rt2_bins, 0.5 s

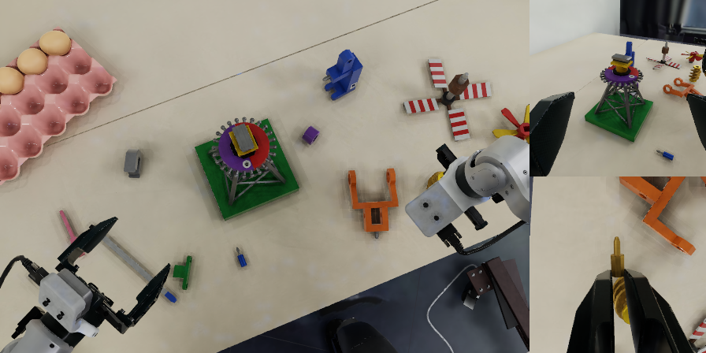R 235 -239 64, 3 17 -99, 95 31 8, 8. L 283 161 194, 51 -86 -5, -86 -51 0, 81. Camera 141 53 829, 26 -9 -96, -33 -94 0

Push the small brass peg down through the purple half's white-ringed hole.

0 147 169 142 91 81 166 255 128 128 128 128 128 128 1
